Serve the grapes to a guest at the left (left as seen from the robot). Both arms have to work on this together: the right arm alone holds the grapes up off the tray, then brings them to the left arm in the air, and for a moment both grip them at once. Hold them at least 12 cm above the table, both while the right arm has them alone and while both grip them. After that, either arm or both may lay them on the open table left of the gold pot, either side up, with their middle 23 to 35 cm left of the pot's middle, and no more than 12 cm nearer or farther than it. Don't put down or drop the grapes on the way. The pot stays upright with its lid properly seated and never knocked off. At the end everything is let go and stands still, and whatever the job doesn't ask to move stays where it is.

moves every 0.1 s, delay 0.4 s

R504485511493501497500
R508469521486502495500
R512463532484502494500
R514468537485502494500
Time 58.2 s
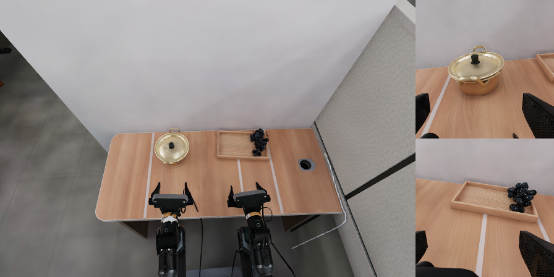C557 R536715332492537593599492512100 L464710332496526596600510502100

R514478536485501495500
R513486537486500497500
R514490539487500499500
R515493540487499499500
R516498540488499499500
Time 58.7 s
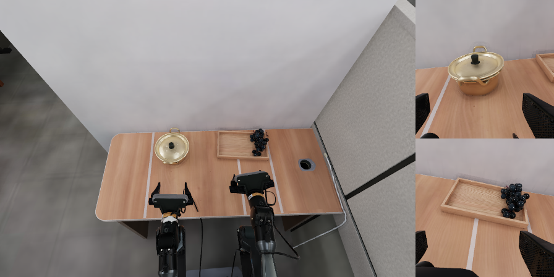C557 R540705342498553585599487511100 L464710332496526596600510502100

R517502540489499500500
R518505539490499500500
R519510538490499501500
R520511537491499501500
R520514536491499502500
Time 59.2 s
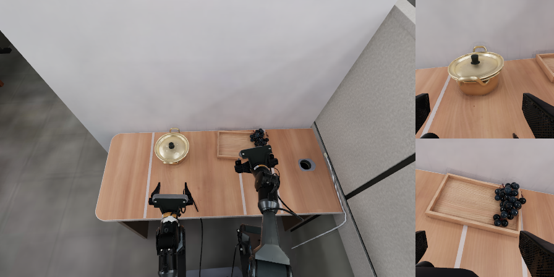C557 R545702359499568573598487514100 L464710332496526596600510502100

R521517534492498502500
R521519533492498502500
R520519530493498502500
R514514521495499502500
R512512516496499502500
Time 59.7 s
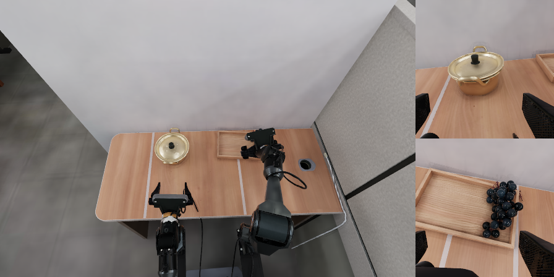C557 R553707374497578563598491516100 L464710332496526596600510502100

R511511513497499502500
R511511512497499502500
R510510511497499502500
R508508509
R506506507
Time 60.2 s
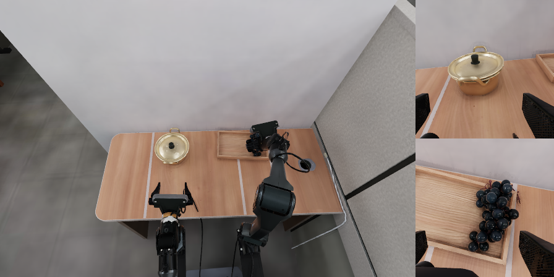C557 R559715384494583556598494519100 L464710332496526596600510502100

R506505506499500501500
R506505506498500501500
R506504506
R505504505
R504503503
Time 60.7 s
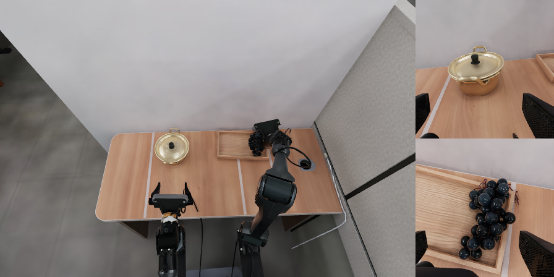C557 R562719388493584553598496520100 L464710332496526596600510502100

R504501502
R503500501
R503499501
R502499500
R502499500
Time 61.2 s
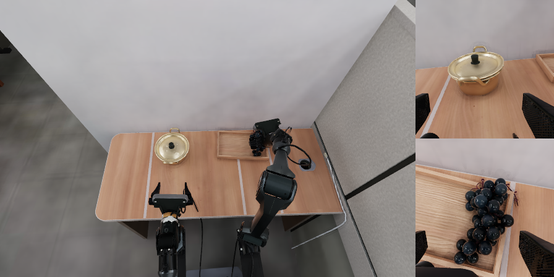C557 R563721390492585552598497520100 L464710332496526596600510502100

hold
hold
hold
hold
hold
R500505512491499500500
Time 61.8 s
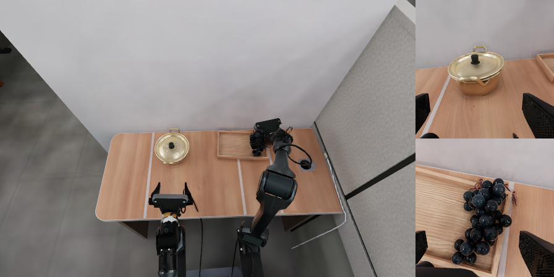C557 R564721390492585552598497520100 L464710332496526596600510502100

R500510524483499499500
R501516531477499498500
R499520529475499497500
R498516517481499497500
R497518509487500498500
R498519505492500498500
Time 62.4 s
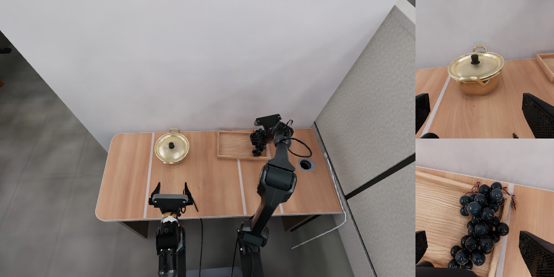C557 R565722396491590543598500521100 L464710332496526596600510502100

R498519506494500499500
R498515505496500499500
R498512503
R498510502
R498509502
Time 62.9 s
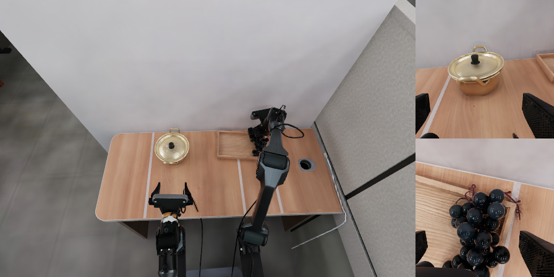C557 R565730403493597523598502522100 L464710332496526596600510502100

R498510502
R498510502
R498511502
R498510502
R498507502501500498460
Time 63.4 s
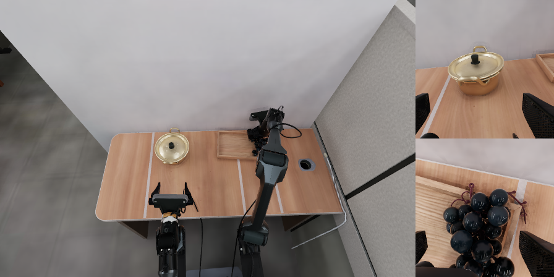C557 R565735404492598520598503522100 L464710332496526596600510502100

R498505502501500498460
R498503502501499498460
R498502502500499499460
R498502501500500499460
R498501501500500499460
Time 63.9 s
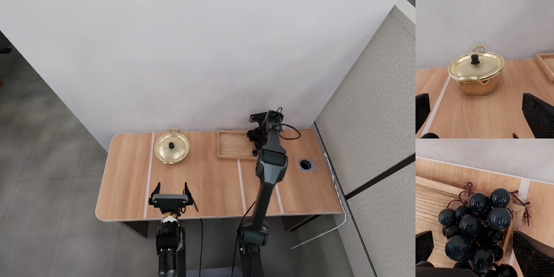C557 R565738404492598520598503521077 L464710332496526596600510502100

R498501501500500499460
R499501501500500499460
hold
hold
hold
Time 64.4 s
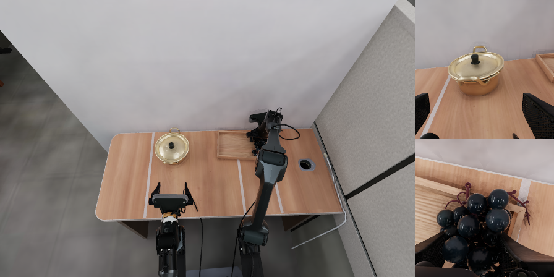C557 R564738404493598520598502522051 L464710332496526596600510502100

hold
R499486500503500501490
R499470500505501501490
R498457500506501502490
R499461500506501502490
R497458499506501503490
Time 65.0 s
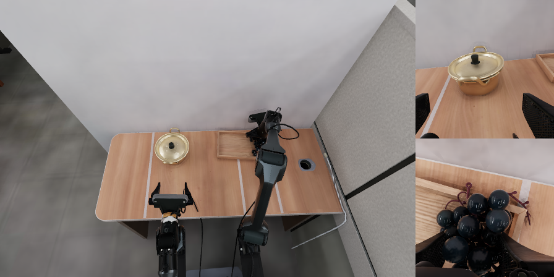C557 R564738405494598520598502522051 L464710332496526596600510502100

R496454499506501503490
R496448498507502503490
R497457498506502502490
R490459496506502503490
R483460494506502504490
